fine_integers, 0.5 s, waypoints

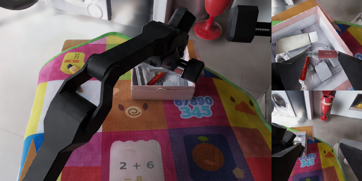R 351 -290 303, 78 -12 -61, -15 -99 0, 86. L 478 -154 68, 44 -30 -85, -56 -83 1, 65. Camera -18 -5 572, 63 -3 -78, -5 -100 0
35094,-28979,30330,27521,-2092,13513,8589,47808,-15376,6804,27419,-8334,7899,6460

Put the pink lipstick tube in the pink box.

35086,-28976,30346,27655,-2114,13521,8553,47980,-15267,4279,27436,-8217,7904,2946
